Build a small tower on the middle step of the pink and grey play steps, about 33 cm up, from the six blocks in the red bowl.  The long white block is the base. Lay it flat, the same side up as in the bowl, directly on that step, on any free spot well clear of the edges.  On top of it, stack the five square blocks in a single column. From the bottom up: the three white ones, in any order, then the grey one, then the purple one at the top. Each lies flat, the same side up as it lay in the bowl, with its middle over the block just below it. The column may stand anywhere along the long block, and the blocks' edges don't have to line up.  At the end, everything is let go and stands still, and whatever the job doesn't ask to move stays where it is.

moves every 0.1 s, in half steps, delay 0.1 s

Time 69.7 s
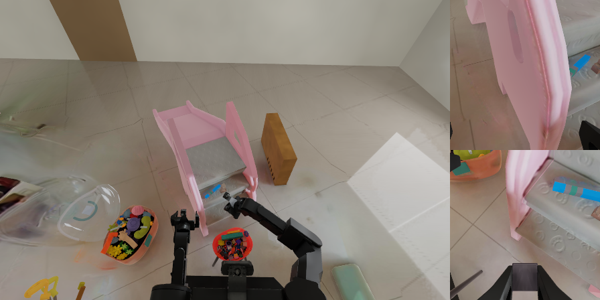C548 R502769379443574537553499585019e597746325 L449775376498536593600503501099e438787259

R487490566503558506490e426538508
R490496576500558506490e416530514
R493504600497550506490
R501510615497542503490
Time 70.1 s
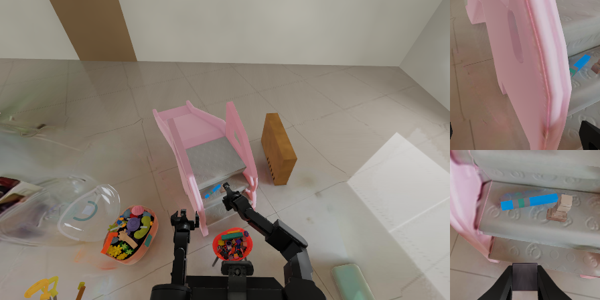C548 R501768394462572559584499555019e584751327 L449775376498536593600503501099e438787259

R511508622500526500490
R507508609500508500490
R507524580497506500490
R503532560496506501490
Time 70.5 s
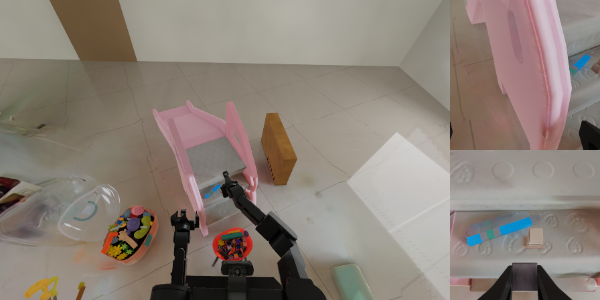C548 R502771415471571564590498543019e574747334 L449775376498536593600503501099e438787259

R490526531
R492514518
R494494511
R490486507
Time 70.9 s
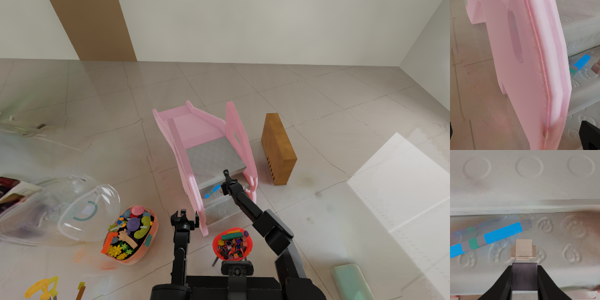C548 R503778421473573563591499541019e570746335 L449775376498536593600503501099e438787259

R487482504
R487480504
R487482504
R487482504
R487482504
R487482504
R488482505
R493484504
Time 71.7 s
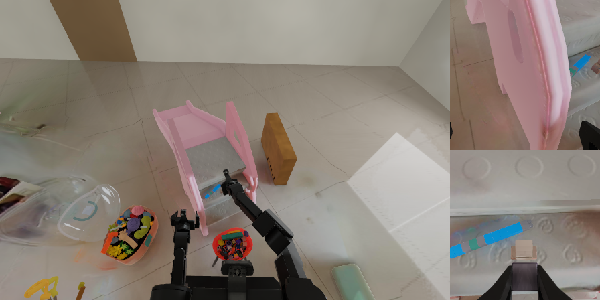C548 R502778421472572563591499541019e570746335 L449775376498536593600503501099e438787259

R497492503
hold
hold
R495504507
R491510517
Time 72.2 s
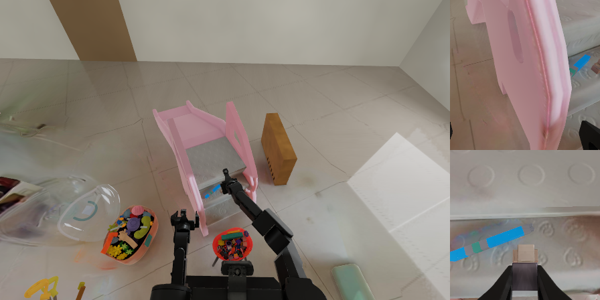C548 R501777422472572563591500541019e569745336 L449775376498536593600503501099e438787259

R490522525
R490530531
R499534523
R505532514
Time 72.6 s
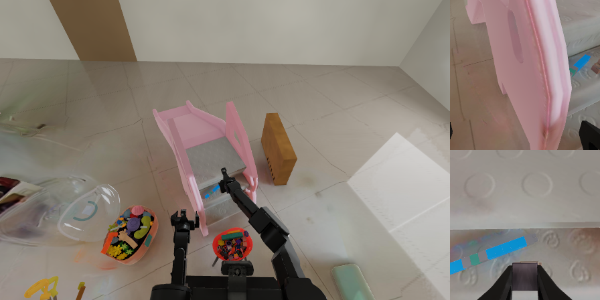C548 R498781426470571564591500542019e565743338 L449775376498536593600503501099e438787259

R505520506
R501510501
R496500501
R494500500
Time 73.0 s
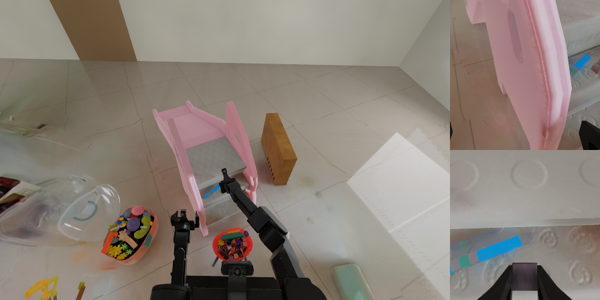C548 R499784427472572563591500541019e563743338 L449775376498536593600503501099e438787259

hold
hold
hold
R499498501500500500532
R500498500500500500532
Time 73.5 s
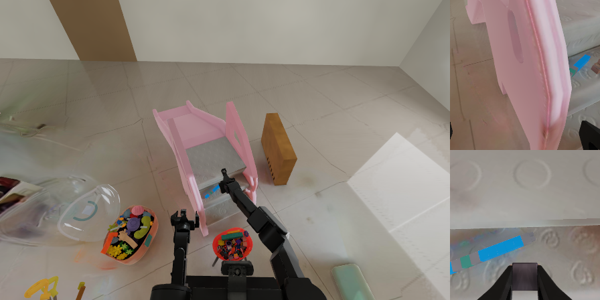C548 R499785427472572563591500541023e562743338 L449775376498536593600503501099e438787259

R500498500500500500523
R500498500500498500504
hold
hold
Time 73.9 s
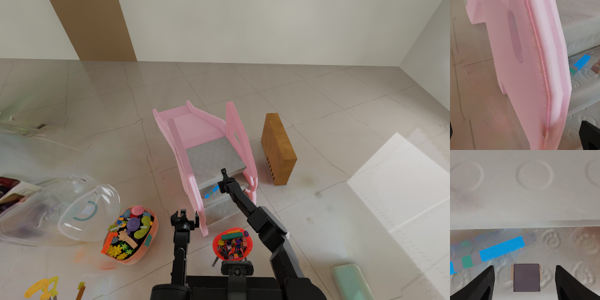C548 R499784427471572563591500542049e562743338 L449775376498536593600503501099e438787259

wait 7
R503492494
R503484489
R511464474
R519450461
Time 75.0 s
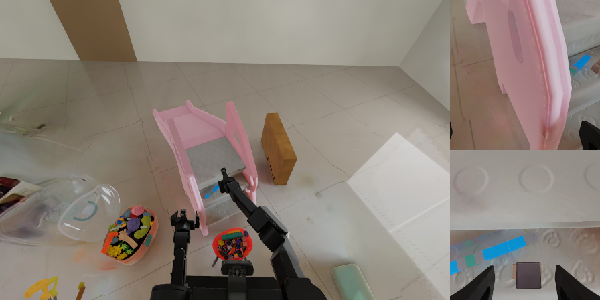C548 R499782426471573562591500542049e564743337 L449775376498536593600503501099e438787259

R522448426
R521450401506494500500
R512456373507488502500
R513458365506488500500
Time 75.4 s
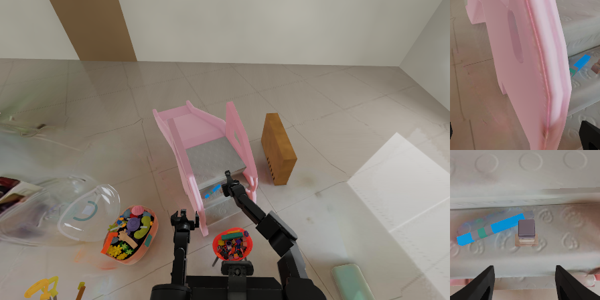C548 R505772412472573562591500541049e576748332 L449775376498536593600503501099e438787259

R510460359504484502491
R510460359506484503491
R516462359507486502492e555532445
R514468355504484502500
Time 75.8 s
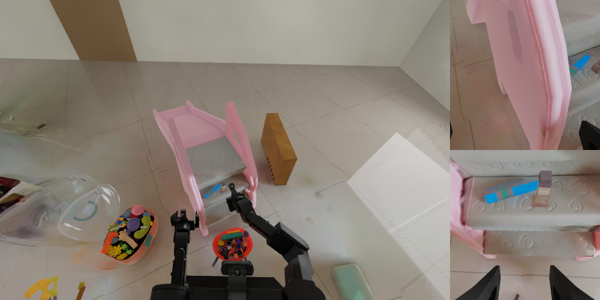C548 R509765387468573561589500546039e588755323 L449775376498536593600503501099e438787259

R515478352503486503500
R520486355504488502500
R519496357501488501500
R518498362501492501500e535514458
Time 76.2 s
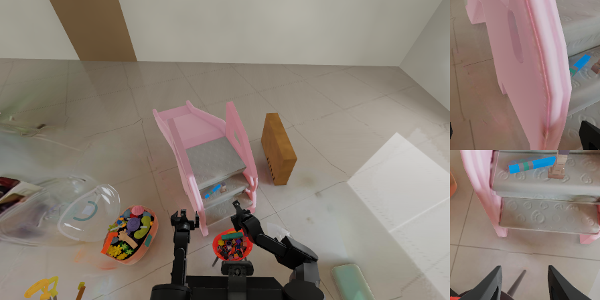C548 R514762360464572559585500552037e597760313 L449775376498536593600503501099e438787259

R515504382501494501500e526512463
R511512396500492500500
R508532428
R505544452
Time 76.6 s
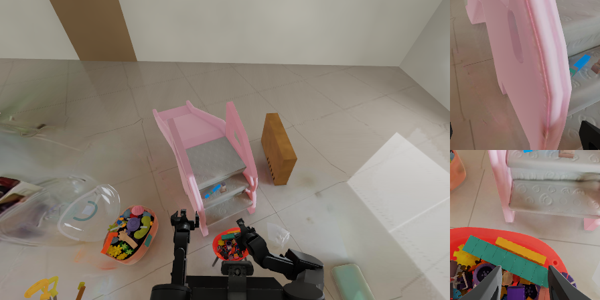C548 R516763340463572559584500554037e601763305 L449775376498536593600503501099e438787259

R510536478
R508528488
R506516495e510494499
R506512495e508492503
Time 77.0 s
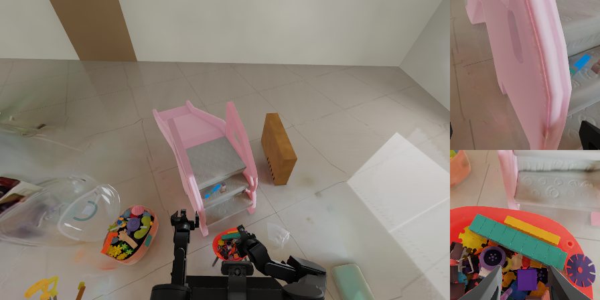C548 R516768336461571558584501555037e603765300 L449775376498536593600503501099e438787259

R507510496
R506506500
R504506499
R506506497
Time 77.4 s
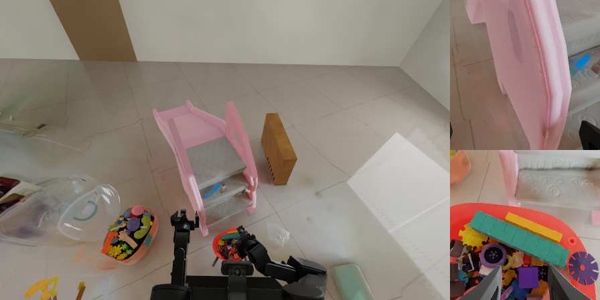C548 R517769336461572558584501555037e603765301 L449775376498536593600503501099e438787259

R504506499
R504506499
R504506499
R504506499
R504506499
R506504500
R506504500
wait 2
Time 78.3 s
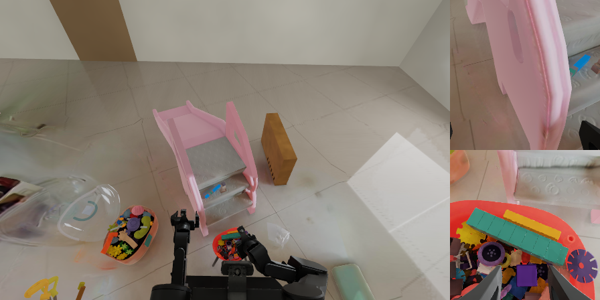C548 R517769336462572558584500555037e604764300 L449775376498536593600503501099e438787259

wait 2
R500508500500498500500
R499514501
R503516500499498499500
R500516497
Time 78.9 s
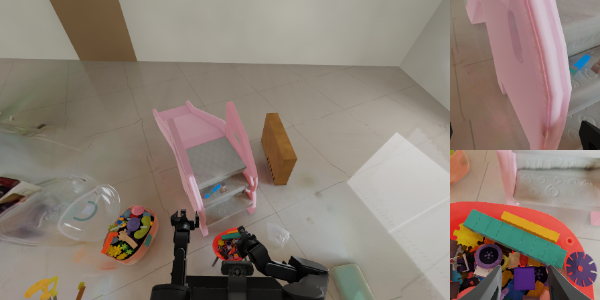C548 R517770337461571558583500555037e605764300 L449775376498536593600503501099e438787259

R503518497
R500522494
R500522494e506496500
R500522494e504496502
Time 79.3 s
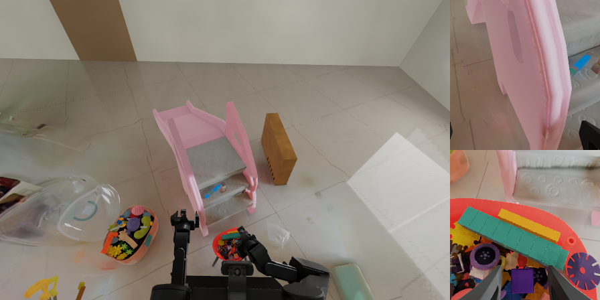C548 R517773337461571558583500556037e606764299 L449775376498536593600503501099e438787259

R500516497
R501512501
R499514499
R500510497
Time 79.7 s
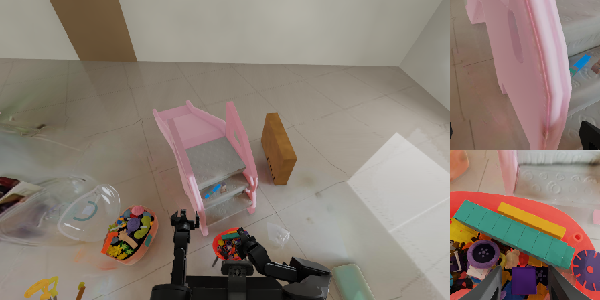C548 R517775337461571558583500556037e606763299 L449775376498536593600503501099e438787259

R500508494
R500506494
R500506494
R500506494
R499504493
R499504493
R499502496
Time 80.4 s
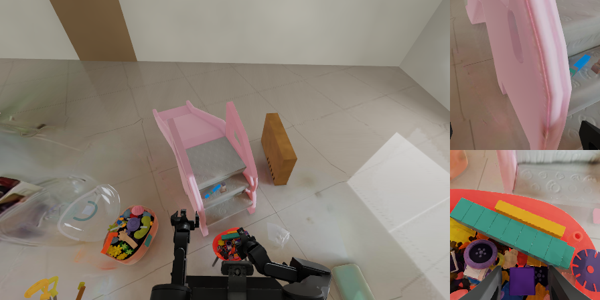C548 R517776337461572558583500556037e607763299 L449775376498536593600503501099e438787259

hold
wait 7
R500500500500500500473
R499500499500500500473
R500500500500500500487
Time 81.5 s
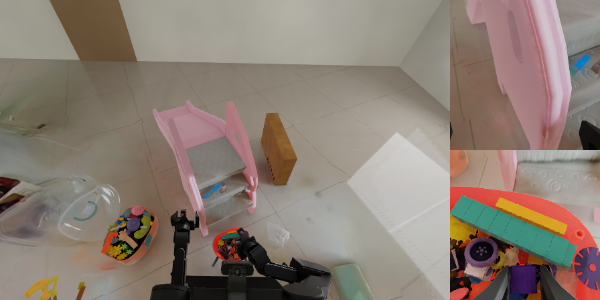C548 R517776336461572558583500556022e607763298 L449775376498536593600503501099e438787259

R497500500501500501492
R497500500500500500492
R499500499500500500492
hold
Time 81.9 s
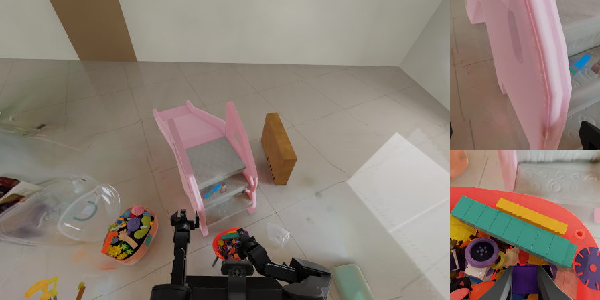C548 R517776336461572558583500556019e607763298 L449775376498536593600503501099e438787259

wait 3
R500490500
R500480500
R497454503
R495428510
R481416542508498506490
